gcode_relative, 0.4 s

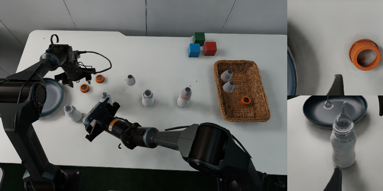R 237 221 128, 43 76 -49, 84 -53 -9, 73. L 404 314 71, 2 1 -100, 24 -97 0, 69. Camera -4 1 858, 41 4 -91, 4 -100 -2

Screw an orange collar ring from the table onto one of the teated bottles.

T1 G91 G1 X-3.8 Y37.9 Z-51.7 A4.9 B-6.4 C-3.7 S74.1
T2 G91 G1 X-0.6 Y-0.6 Z-3.8 A-0.1 B-0.3 C-0.5 S69.6
